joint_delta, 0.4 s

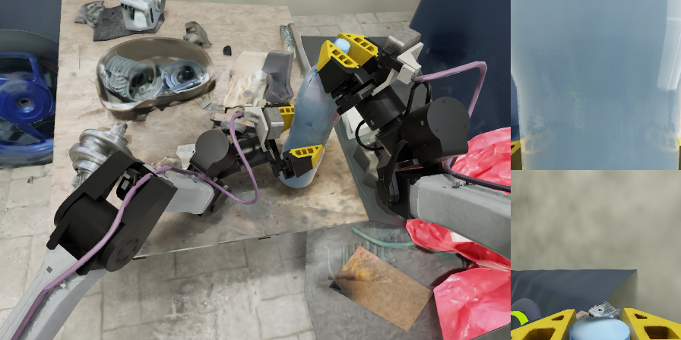R joints 9 93 47 70 -26 12, 434 -167 351, 74 56 37, 61 -79 -1, 27. L joints -39 153 96 80 37 -16, 424 -166 162, 19 -93 31, -98 -19 3, 77. Camera -2 8 700, 53 -11 -84, -6 -99 9

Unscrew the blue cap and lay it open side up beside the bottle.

R443574575603291657489 L523531560513593444489
